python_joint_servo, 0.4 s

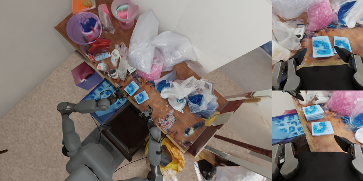R joints -4 52 -31 89 44 -41 -30, 588 35 88, 34 68 -65, 91 -42 4, 96. L joints 32 -34 2 -115 -94 41 -50, 590 266 115, 76 -5 -65, -5 -100 1, 89. Camera 504 63 1436, 11 10 -99, 70 -71 1
right.servo_j([-0.077, 0.910, -0.543, 1.553, 0.776, -0.709, -0.519])
right.gripper.move(0.096)
left.servo_j([0.557, -0.585, 0.040, -2.013, -1.642, 0.724, -0.867])
left.gripper.move(0.089)

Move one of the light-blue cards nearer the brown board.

right.servo_j([0.077, 1.055, -0.708, 1.330, 0.785, -0.648, -0.619])
right.gripper.move(0.095)
left.servo_j([0.394, -0.626, 0.199, -1.921, -1.712, 0.707, -0.934])
